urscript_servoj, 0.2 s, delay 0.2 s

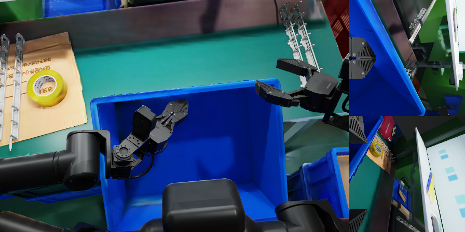R joints 17 -75 -61 -129 -133 55 -9, 402 -203 386, 62 72 -31, 65 -69 -32, 108. L joints 64 112 80 -154 119 15 46, 371 -3 283, 69 -60 -41, -66 -75 -1, 0. Camera 37 37 1091, 35 -2 -94, -9 -100 -2
servoj([0.3025, -1.3052, -1.0619, -2.2537, -2.3175, 0.9627, -0.1609]) # right
rq_move(0) # right
servoj([1.1147, 1.9569, 1.4037, -2.6836, 2.0816, 0.2610, 0.8008]) # left
rq_move(255) # left

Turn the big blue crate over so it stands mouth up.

servoj([0.3020, -1.3056, -1.0631, -2.2530, -2.3175, 0.9639, -0.1609]) # right
servoj([1.1217, 2.0047, 1.3962, -2.5963, 2.0767, 0.2800, 0.7698]) # left
